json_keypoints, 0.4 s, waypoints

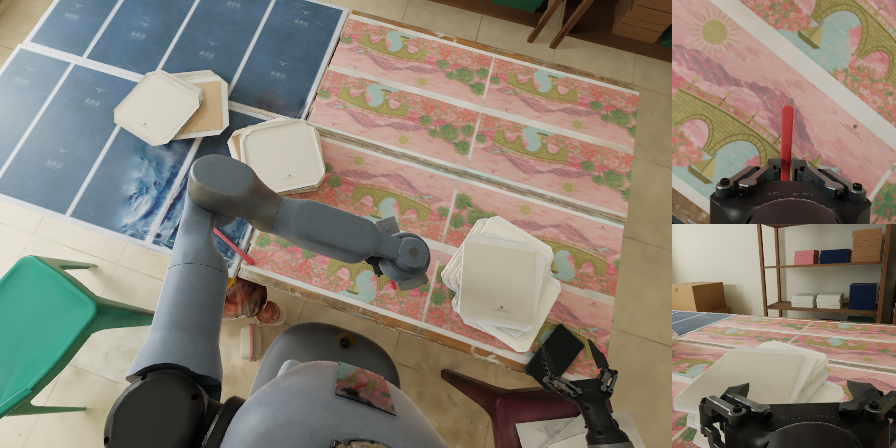R 297 -440 187, 88 39 -26, 40 -92 -1, 103. L 362 -34 56, 12 -2 -99, 58 -81 8, 12. Camera 163 57 994, 27 8 -96, 31 -95 1
{"right": {"points": [190.5, -486.4, 218.2, 272.1, -383.4, 187.7, 321.3, -496.3, 186.7]}, "left": {"points": [347.7, -32.1, 175.1, 371.2, -47.0, 57.2, 352.3, -21.0, 54.6]}}

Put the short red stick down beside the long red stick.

{"left": {"points": [323.8, 118.3, 189.8, 348.6, 108.5, 71.9, 328.6, 128.1, 69.4]}}
